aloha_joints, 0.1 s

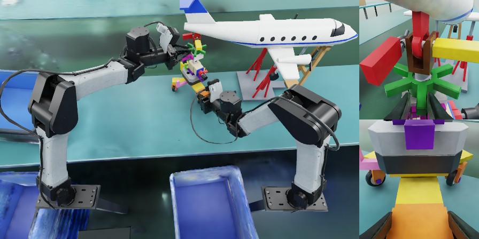R joints 39 121 48 57 9 2, 419 -97 61, 84 48 -27, 50 -87 0, 50. L joints -33 126 98 19 32 5, 482 -18 237, 41 -90 -13, -91 -41 0, 17. Camera -85 -3 714, 49 1 -87, 1 -100 -1
[-0.575, 2.192, 1.713, 0.324, 0.564, 0.083, 0.17, 0.675, 2.114, 0.843, 0.993, 0.152, 0.043, 0.51]

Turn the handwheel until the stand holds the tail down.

[-0.590, 2.187, 1.709, 0.327, 0.561, 0.089, 0.03, 0.675, 2.114, 0.843, 0.993, 0.152, 0.043, 0.38]
